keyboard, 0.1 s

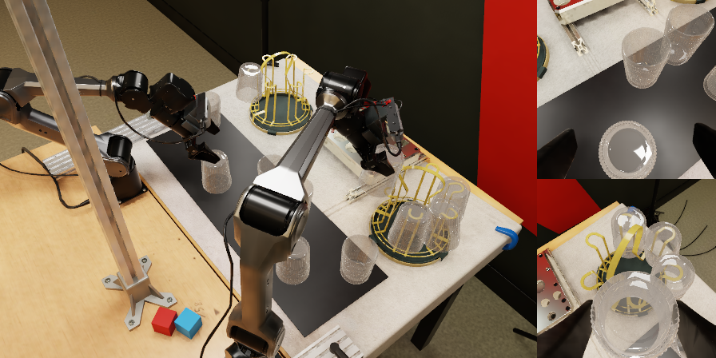R 246 705 711, 66 75 -1, -3 1 -100, 68. L -133 813 867, 67 74 5, 8 -1 -100, 99. Camera 969, 0 74 68, 100 0 0

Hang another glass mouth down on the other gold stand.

R> x41
